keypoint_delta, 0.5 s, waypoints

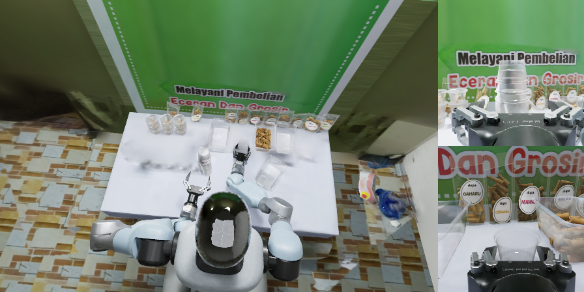R 183 1454 779, 22 26 94, 97 0 -23, 68. L -75 1277 516, 23 0 97, 97 1 -23, 103. Camera 1477, 2 88 47, 100 -2 0

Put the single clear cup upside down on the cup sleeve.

R497457487504501499495501501 L500500500505500499496500501
